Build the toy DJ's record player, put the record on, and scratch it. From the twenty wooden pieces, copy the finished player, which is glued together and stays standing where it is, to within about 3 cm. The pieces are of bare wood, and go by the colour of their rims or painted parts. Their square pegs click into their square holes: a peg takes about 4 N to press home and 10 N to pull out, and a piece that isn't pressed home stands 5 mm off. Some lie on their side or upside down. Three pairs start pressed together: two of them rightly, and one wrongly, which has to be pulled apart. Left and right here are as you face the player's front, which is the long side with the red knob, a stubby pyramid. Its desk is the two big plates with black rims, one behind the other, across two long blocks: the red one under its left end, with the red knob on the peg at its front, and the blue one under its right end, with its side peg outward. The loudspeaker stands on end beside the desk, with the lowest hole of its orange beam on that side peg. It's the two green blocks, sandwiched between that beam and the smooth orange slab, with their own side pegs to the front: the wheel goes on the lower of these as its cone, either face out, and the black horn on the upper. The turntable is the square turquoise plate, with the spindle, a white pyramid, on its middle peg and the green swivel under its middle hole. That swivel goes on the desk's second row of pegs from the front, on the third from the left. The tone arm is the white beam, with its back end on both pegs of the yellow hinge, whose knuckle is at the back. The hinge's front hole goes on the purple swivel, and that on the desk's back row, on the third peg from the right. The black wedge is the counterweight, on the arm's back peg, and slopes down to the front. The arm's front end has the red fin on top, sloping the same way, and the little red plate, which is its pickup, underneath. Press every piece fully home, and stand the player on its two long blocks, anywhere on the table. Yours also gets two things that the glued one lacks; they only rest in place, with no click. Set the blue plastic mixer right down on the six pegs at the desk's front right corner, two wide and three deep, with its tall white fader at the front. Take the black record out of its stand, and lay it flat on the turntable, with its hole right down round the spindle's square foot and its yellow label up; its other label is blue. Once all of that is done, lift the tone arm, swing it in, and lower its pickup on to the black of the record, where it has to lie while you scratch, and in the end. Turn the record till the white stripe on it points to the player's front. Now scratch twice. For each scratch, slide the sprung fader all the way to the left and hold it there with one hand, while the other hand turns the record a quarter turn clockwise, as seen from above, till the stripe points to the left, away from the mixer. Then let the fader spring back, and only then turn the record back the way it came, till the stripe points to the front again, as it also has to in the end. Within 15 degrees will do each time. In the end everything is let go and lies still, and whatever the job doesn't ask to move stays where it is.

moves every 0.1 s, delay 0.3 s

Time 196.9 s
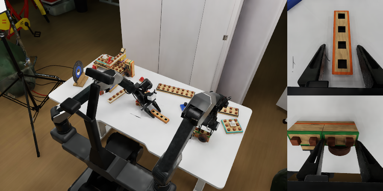C544 R583745436499600499586501449054 L520758478565550443434500425058

R502489502
R502490502
R502490502
R501490502
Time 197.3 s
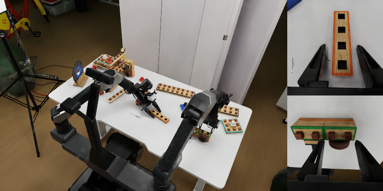C544 R583741436499600499586501449054 L520758478565550443434500425058

R501490501
R501492501
R502495502
R502497502
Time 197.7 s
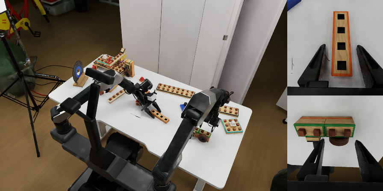C544 R583739436499600499586501449054 L520758478565550443434500425058

R501497501
R501497501
R501498501
R501499501
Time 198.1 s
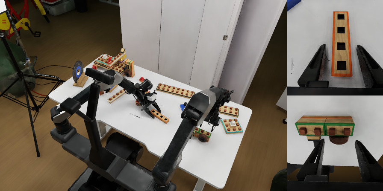C544 R583738436499600499586501449054 L520758478565550443434500425058

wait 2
L500500500500501500460
L500500500500501500460
L500501500500500500460
L500500500500500500470
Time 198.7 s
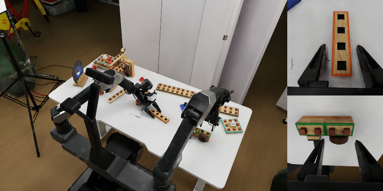C544 R583737436499600499586500449054 L520758478565550442434499425044

L500500500500500500470
L500499500500500500470
hold
hold
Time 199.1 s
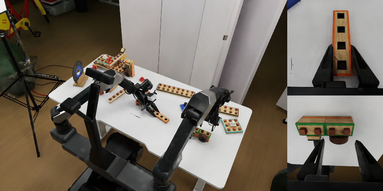C544 R583737436499600499586501449054 L520758478565550442434499425031

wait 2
L500491500
L501482500
L498478502496497505490
L496474504492494508490
L494479506490493510490
L493484507489492510490
L492488508489491511490
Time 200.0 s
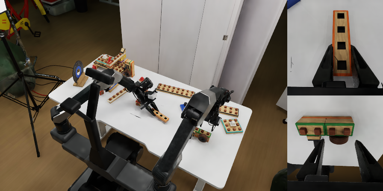C544 R583737436499600499586501449054 L519753477562552441437489423031

L492488507489492512490
L492486506489492512490
L492486507489491511490
R494499508500495496500 L491486507489491511490
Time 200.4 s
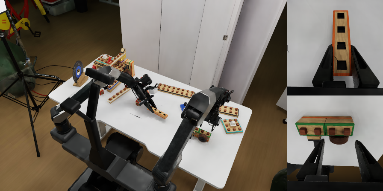C544 R583737436499600500586501449054 L515749478559553440450465421031

R489499515501491493500 L491486507489491511490
R479499522502487490500 L491486506490491511490
R475500524503486488500 L491486506490491512490
R470499524503485488500 L491485505489491512490
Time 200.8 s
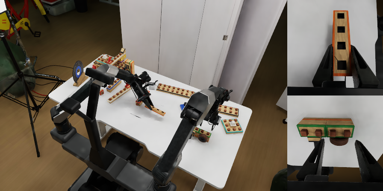C544 R582737440504600501588497453054 L512745480557554438469444423031

R469498523504485489500 L491485505489491511490
R467498521505486489500 L490486505490491511490
R467498519505486489500 L490487505490491511490
R465497517505486489500 L490488505489491512490
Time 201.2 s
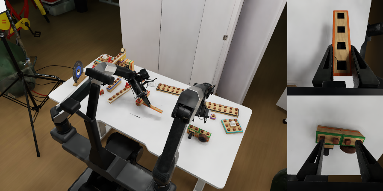C544 R572736450520597509594483470054 L508740481555555437491429430031

R465497516506486490500 L490489505489491512490
R464497514506487490500 L490489505490491512490
R464497512506487490500 L490490504490491512490
R463497511507487491500 L490489504490491511490
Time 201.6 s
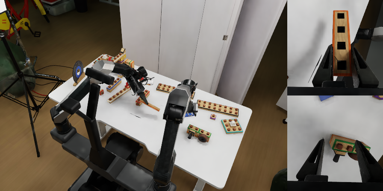C544 R560734458533592523594470485054 L504737481553555435514419443031

R463497511508488492500 L490490504490491511490
R463497510508488493500 L489490504490491512490
R463498509508488493500 L489491504489491512490
R463498509508489493500 L490490504489491512490
